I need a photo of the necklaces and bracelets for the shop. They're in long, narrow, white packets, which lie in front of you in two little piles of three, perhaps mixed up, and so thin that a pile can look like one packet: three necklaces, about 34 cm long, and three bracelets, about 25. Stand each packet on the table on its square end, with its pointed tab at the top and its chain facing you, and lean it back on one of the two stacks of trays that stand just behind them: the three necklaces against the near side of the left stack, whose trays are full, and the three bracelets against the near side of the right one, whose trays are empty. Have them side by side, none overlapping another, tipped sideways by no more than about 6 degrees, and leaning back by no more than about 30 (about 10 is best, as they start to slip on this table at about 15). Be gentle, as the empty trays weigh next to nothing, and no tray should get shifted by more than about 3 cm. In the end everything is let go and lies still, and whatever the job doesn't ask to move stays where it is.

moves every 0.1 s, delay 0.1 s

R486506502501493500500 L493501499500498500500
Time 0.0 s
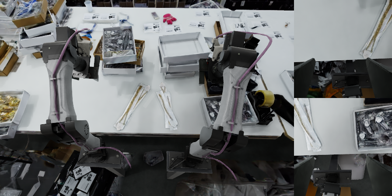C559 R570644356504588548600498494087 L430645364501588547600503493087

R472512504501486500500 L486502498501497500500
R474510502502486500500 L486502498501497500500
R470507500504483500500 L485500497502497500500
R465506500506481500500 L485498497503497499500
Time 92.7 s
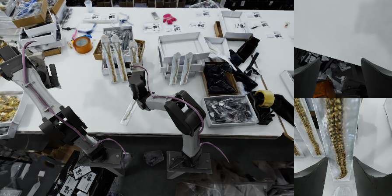C559 R483683399488517598599502512042 L387653356485586549596500529070

R490486525503500503490
R491488521503500503490
R491488517503499503490
R492488515503499502490
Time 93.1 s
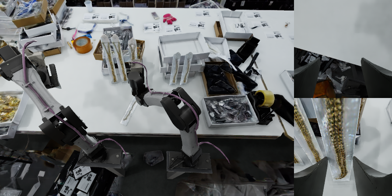C559 R482684405488517598599502512042 L387653356485586549596500529070

R493486514503500502490
R493485514503500503490
R493485514503500503490
R494487514503500503490
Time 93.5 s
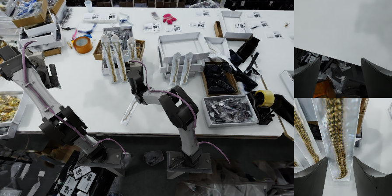C559 R481685408488517598599502512042 L387653356485586549596500529070

R495488511502500502490
R495487507502500502490
R495484506503500502490
R495483505503500503490
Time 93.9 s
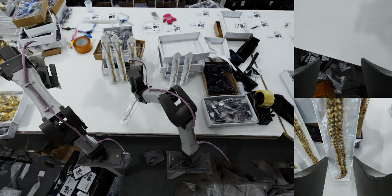C559 R481686410488517598599502512042 L387653356485586549596500529070

R495484505503500503490
R495484505503500503490
R496487504503500502490
R498492502
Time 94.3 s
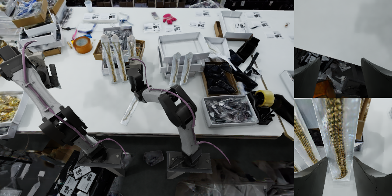C559 R480683411487515598599503512042 L387653356485586549596500529070

R499496501
R499497501
R499497500
hold
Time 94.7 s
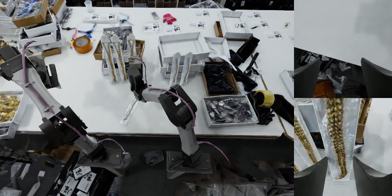C559 R479682411487514598599504513042 L387653356485586549596500529070

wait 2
R499503507499500500490
R498507515
R498512515
R501519510497500499490
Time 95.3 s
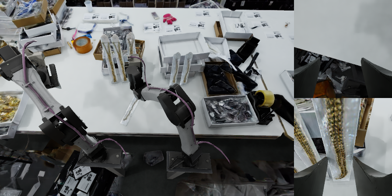C559 R478681414487513598599504512042 L387653356485586549596500529070

R501519504497500499490
R500513502
R500509501
R500508501
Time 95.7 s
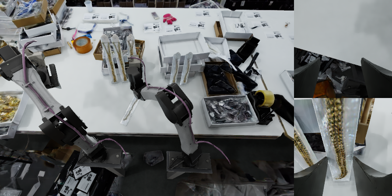C559 R479686415487516598599503512042 L387653356485586549596500529070

R501507501
R501507500
R501506500
R501506500
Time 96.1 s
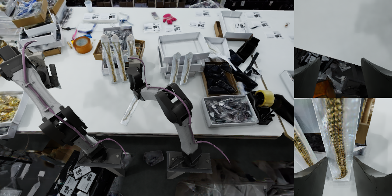C559 R478686416487515598599503512042 L387653356485586549596500529070

R501506500
R501506500
R501505500499500501514
R501503500499500501511
R501503500499500500508
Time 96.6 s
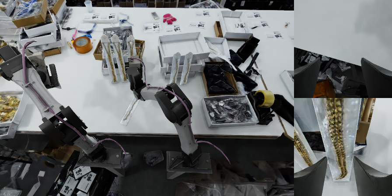C559 R478687416487515598599504512049 L387653356485586549596500529070

R501503499
R501503499
R501503499
R502502484495501499500
R504502469491502498500
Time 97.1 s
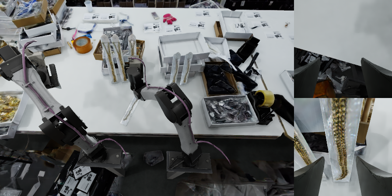C559 R479688416488517598599504512053 L387653356485586549596500529070

R504496468492502499500
R500478464492503501517
R498470460489504502517
R498468456486506502510
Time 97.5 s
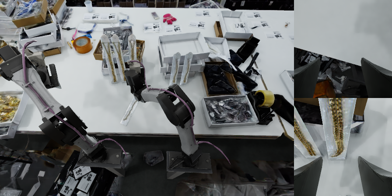C559 R481695406491536593599498511065 L387653356485586549596500529070

R495464458487507504500
R492460475496506508500
R490458476497506509500
R493463469492506506500
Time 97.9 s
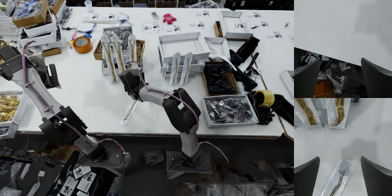C559 R482695392496555583600495507070 L387653356485586549596500529070

R491465473494505506500
R486461473496505508500
R488463470494505507500
R487464470494505507500
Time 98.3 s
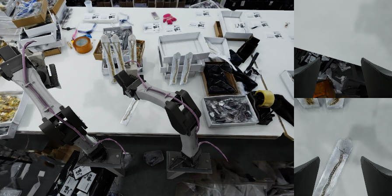C559 R482692381503568573600493503070 L387653356485586549596500529070

R485465475496504509500
R486469480497503508500
R489474482498502507500
R489476485499501506500
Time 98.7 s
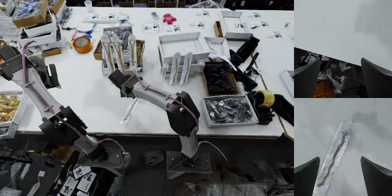C559 R480688373505576565600494500070 L387653356485586549596500529070

R491479486499501505500
R492479488500501505500
R492481489500500504500
R493482489500500503500
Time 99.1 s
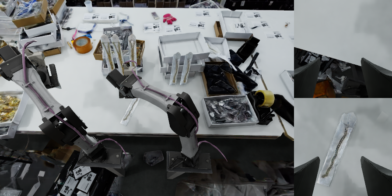C559 R479686369504579562600496498070 L387653356485586549596500529070

R492482489500500503500
R493484492501500503500
R494486495502499503500
R495487496
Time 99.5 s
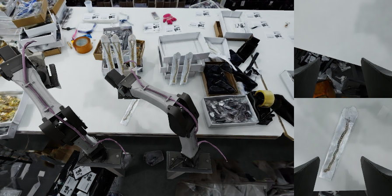C559 R478685367504580560600497497070 L387653356485586549596500529070

R496487497
R496487497
R496487497
R497488498
R499489499
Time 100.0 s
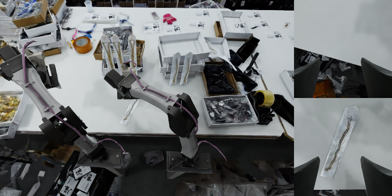C559 R477684366503580560600498498070 L387653356485586549596500529070

R501490500
R501491501
R501493501
R501497501
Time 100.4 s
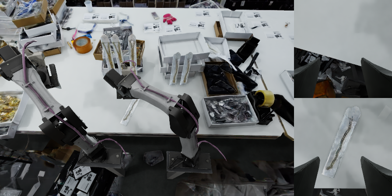C559 R477682366502580561600499498070 L387653356485586549596500529070

hold
hold
hold
R501512499493504500494
